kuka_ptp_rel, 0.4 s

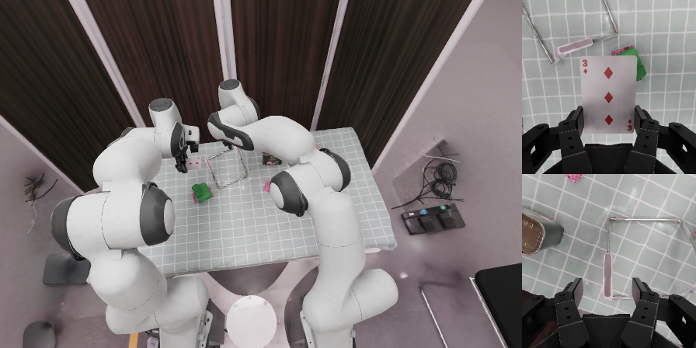R joints 18 44 11 -76 -9 118 137, 660 72 145, -2 -1 -100, -48 88 0, 56. L joints 12 5 -10 -129 1 133 42, 531 274 195, 0 0 -100, -100 -8 0, 52. Camera -119 -16 1193, 51 -1 -86, -2 -100 0

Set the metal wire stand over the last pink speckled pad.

R: PTP_REL {A1 0.11, A2 1.88, A3 -0.32, A4 -0.14, A5 -0.23, A6 2.05, A7 0.02}
R: GRIP(55.8)
L: PTP_REL {A1 0.01, A2 -0.19, A3 0.00, A4 -0.33, A5 -0.02, A6 0.02, A7 0.01}
L: GRIP(42.0)
